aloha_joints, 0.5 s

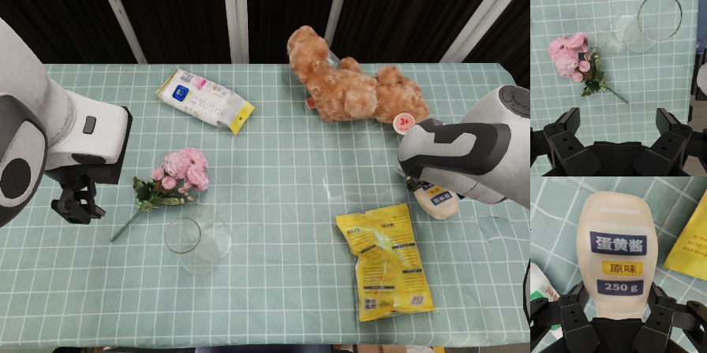R joints 0 17 -12 -138 8 154 84, 481 -365 51, -1 0 -100, -53 85 1, 63. L joints 1 -40 -1 -153 0 113 44, 333 253 301, -1 1 -100, -100 -2 1, 85. Camera 163 0 814, 37 1 -93, 7 -100 2
[0.019, -0.690, -0.017, -2.667, 0.000, 1.965, 0.773, 1.00, 0.005, 0.289, -0.216, -2.407, 0.136, 2.680, 1.472, 0.74]

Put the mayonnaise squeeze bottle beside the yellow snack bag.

[0.019, -0.690, -0.017, -2.667, 0.000, 1.965, 0.773, 1.00, -0.009, 0.367, -0.188, -2.390, 0.180, 2.744, 1.448, 0.34]
